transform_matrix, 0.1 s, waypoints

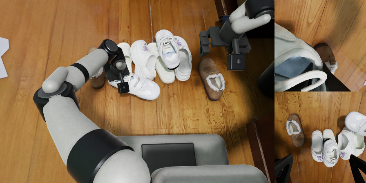R 395 -138 447, -3 4 -100, -1 100 4, 89. L 451 223 168, -5 34 -94, -32 89 34, 15. Camera 50 128 988, 38 -2 -92, -3 -100 1
right matrix: -1.000 -0.006 -0.028 0.395 -0.007 0.999 0.040 -0.138 0.028 0.040 -0.999 0.447; gripper: 0.089
left matrix: -0.947 -0.315 -0.054 0.451 -0.314 0.888 0.337 0.223 -0.058 0.336 -0.940 0.168; gripper: 0.015

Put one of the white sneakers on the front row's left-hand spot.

left matrix: -0.994 0.050 0.096 0.455 0.081 0.935 0.345 0.211 -0.072 0.351 -0.934 0.140; gripper: 0.000
